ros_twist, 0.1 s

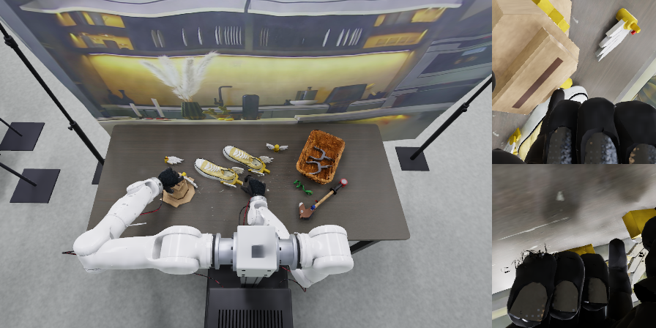R 428 29 28, 41 76 -50, -88 48 1, 23, tips 4 -140 201, 6 -166 193, 2 -128 109, 15 -127 98, 24 -125 89. L 404 388 96, 2 1 -100, 90 -44 1, 59, tips -34 123 197, -23 194 194, -18 123 105, -6 123 92, 0 126 80. Camera -151 42 1347, 47 -2 -88, 0 -100 2

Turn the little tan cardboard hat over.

right_twist: {linear: {x: 0.000, y: 0.000, z: 0.000}, angular: {x: 0.00, y: 0.00, z: 0.00}}
right_gripper: {position: 0.025}
right_thumb: {thumb_x: 0.000, thumb_y: 0.000, thumb_z: 0.000}
right_index: {index_x: 0.000, index_y: 0.000, index_z: 0.000}
right_middle: {middle_x: 0.000, middle_y: 0.000, middle_z: 0.000}
right_ring: {ring_x: 0.000, ring_y: 0.000, ring_z: 0.000}
right_little: {little_x: 0.000, little_y: 0.000, little_z: 0.000}
left_twist: {linear: {x: 0.005, y: -0.001, z: -0.009}, angular: {x: -0.02, y: 0.04, z: 0.00}}
left_gripper: {position: 0.051}
left_thumb: {thumb_x: 0.018, thumb_y: 0.017, thumb_z: -0.003}
left_index: {index_x: 0.012, index_y: -0.014, index_z: -0.003}
left_middle: {middle_x: 0.000, middle_y: 0.000, middle_z: 0.000}
left_ring: {ring_x: 0.000, ring_y: 0.000, ring_z: 0.000}
left_little: {little_x: 0.000, little_y: 0.000, little_z: 0.000}
